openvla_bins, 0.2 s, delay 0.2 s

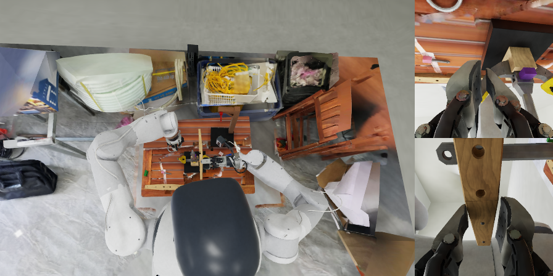R -22 119 1112, -100 4 -2, 0 30 95, 31. L -158 47 1251, 13 48 87, 97 -24 -1, 3. Camera 1325, 0 -30 -95

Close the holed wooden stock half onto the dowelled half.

124 128 128 128 128 128 27 128 128 128 128 128 128 5
